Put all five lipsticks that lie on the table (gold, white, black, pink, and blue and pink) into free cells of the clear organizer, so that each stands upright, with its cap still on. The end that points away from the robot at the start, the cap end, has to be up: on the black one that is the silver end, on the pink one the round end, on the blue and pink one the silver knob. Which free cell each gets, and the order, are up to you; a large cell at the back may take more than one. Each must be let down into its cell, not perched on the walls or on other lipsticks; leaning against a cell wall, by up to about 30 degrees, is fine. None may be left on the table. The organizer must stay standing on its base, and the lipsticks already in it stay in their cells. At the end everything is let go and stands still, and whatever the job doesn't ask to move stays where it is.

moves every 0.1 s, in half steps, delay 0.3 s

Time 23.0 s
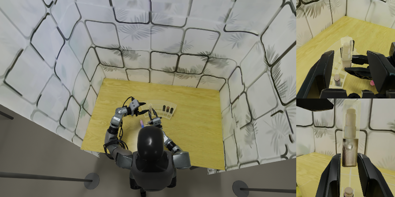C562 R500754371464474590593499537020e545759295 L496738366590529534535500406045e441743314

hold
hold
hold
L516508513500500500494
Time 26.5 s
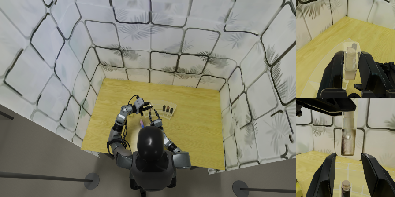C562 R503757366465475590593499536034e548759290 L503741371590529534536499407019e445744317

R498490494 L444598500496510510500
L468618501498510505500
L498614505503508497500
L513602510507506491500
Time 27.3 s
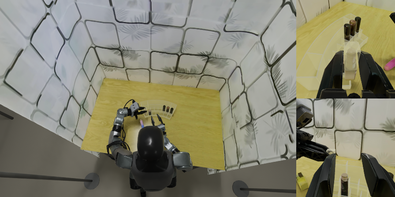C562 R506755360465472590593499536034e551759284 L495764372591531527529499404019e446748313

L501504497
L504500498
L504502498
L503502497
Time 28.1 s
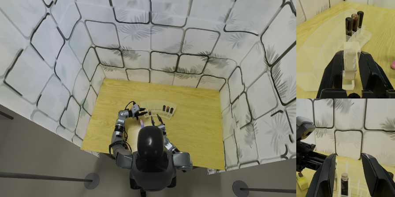C562 R506755360465473590593500536034e551759284 L495769373592528528529500404019e449750313

L500502504
L498504510
L494508516501500502500
L494510511
L496512506
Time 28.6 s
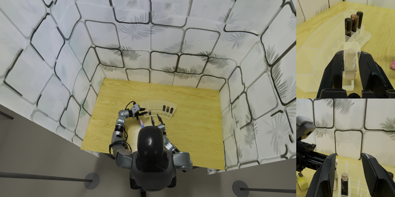C562 R506755360465473590593500536034e551759284 L496769374592528528529500404019e450749314

L498514501
L498516501
L498518501
L498514501
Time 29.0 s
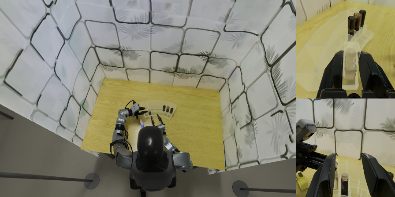C562 R506755360465473590593500536034e551759284 L495770375592529528529500404019e451749316

L498514501
L499516503
L501514502
L498516501
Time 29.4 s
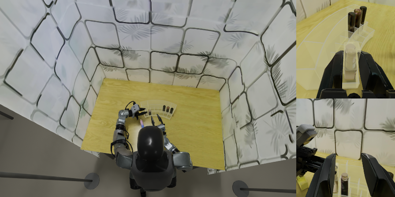C562 R506755360465473590593500536034e551759284 L495773375592529528529500404019e452749316

L498516501
L498514501
L498514501
L498516501
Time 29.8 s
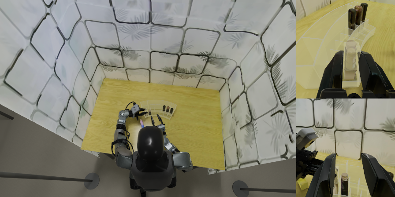C562 R506755360465473590593500536034e551759284 L495775375592528528529500404019e453748317

L498514501
L496510500
L497504499
hold
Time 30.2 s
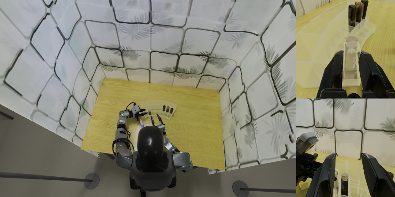C562 R506755360465473590593500536034e551759284 L495777375592528527528501404019e455748319

hold
hold
hold
L498504501498500501514
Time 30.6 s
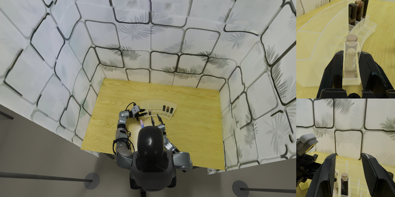C562 R506755360465473590593500536034e551759284 L495778375592528527528501404019e456747319

L498502501498500501507
hold
hold
hold
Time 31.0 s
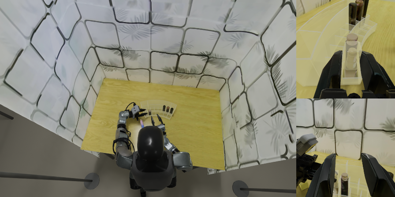C562 R506755360465473590593500536034e551759284 L495778375592529528529500404025e456747319

hold
hold
R501510497484490492511 L484494494
R504520494468480485511 L469488489
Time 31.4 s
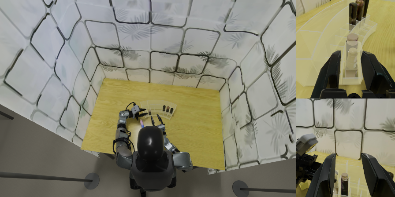C562 R506755360465473590593500536034e552759284 L495778375592529527529500404026e456747319

R504528490449470478506 L449482493501492502500
R502530488442464475500 L440476501503484501500
R503532486438464467500 L425478512496460506500
R502530484437464464500 L419480523491442510500
